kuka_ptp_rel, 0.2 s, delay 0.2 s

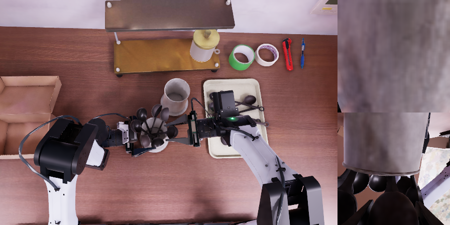R joints 8 102 58 -28 -75 102, 300 -36 166, -7 97 -24, -99 -10 -10, 41. L joints -13 138 38 88 73 11, 313 16 51, 8 -100 -5, -100 -8 0, 84. Camera 150 2 864, 29 -5 -96, -1 -100 5

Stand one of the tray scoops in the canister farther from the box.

R: PTP_REL {A1 -4.64, A2 4.44, A3 6.89, A4 -20.17, A5 1.62, A6 -18.98}
R: GRIP(41.6)
L: GRIP(70.1)
